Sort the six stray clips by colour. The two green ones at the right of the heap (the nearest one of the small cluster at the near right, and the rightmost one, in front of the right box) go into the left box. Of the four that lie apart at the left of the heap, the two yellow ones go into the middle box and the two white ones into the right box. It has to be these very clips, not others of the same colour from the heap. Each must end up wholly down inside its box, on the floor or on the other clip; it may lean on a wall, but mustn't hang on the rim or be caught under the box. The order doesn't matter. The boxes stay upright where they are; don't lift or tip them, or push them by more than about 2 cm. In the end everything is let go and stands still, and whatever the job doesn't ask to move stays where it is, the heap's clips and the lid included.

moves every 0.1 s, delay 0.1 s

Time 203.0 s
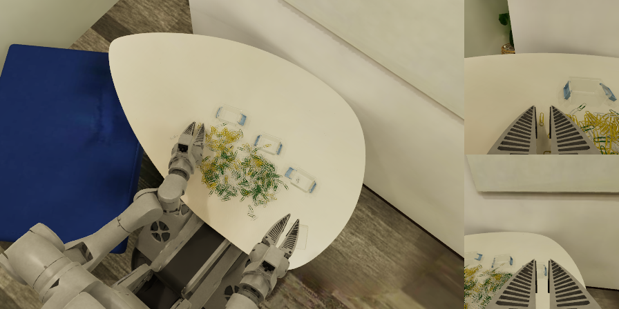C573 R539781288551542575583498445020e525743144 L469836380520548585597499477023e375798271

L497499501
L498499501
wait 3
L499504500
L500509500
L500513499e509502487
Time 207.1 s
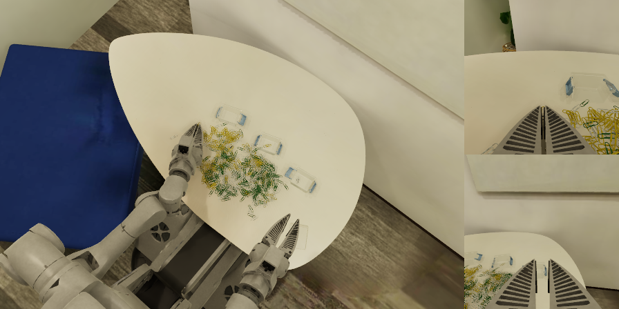C573 R539781288551542575583498445020e525743144 L469839380519548585598500478003e380798262

L501493501
L501495502
L501496502
L501497501
L501497501
L501497501
L500497502
L500497501
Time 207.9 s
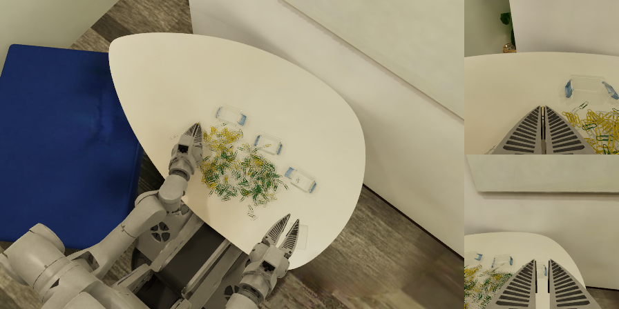C573 R539781288551542575583498445020e525743144 L469837380519548585598500478003e380798262

L500498501
hold
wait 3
L503499499500502500500
L506497498500504500500
L514495496499509501500
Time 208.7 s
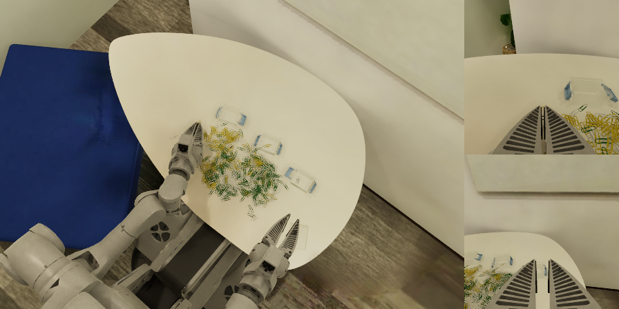C573 R539781288551542575583498445020e525743144 L470836380521548585597499476003e379798264

L520493493498512501500
L528489492498518501500
L535486491498522502500
L539485490498525503500
L542485490498527502500
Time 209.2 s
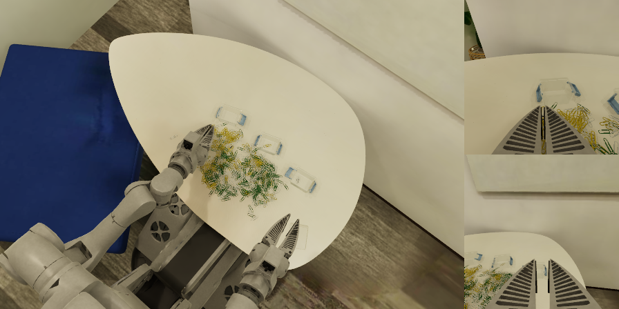C573 R539781288551542575583498445020e525743144 L488831374550553568581499442003e374796277

L540487491499526502500
L538490492500524503500e495485549
L535494493500522503500
L533495494499521503500
L529497494499520503500
